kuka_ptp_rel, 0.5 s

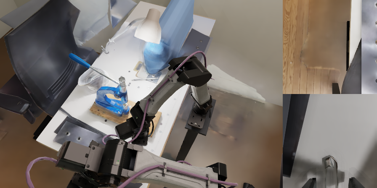R joints 51 110 64 -42 0 33, 209 23 18, 1 1 -100, 30 -95 -1, 25. L joints 13 73 91 -79 5 10, 270 278 323, 49 2 -87, 3 -100 0, 90. Camera 53 369 977, 22 -51 -83, -92 -39 0

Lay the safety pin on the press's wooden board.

R: PTP_REL {A1 0.14, A2 -0.01, A3 -0.04, A4 -0.12, A5 0.14, A6 0.01}
R: GRIP(26.4)
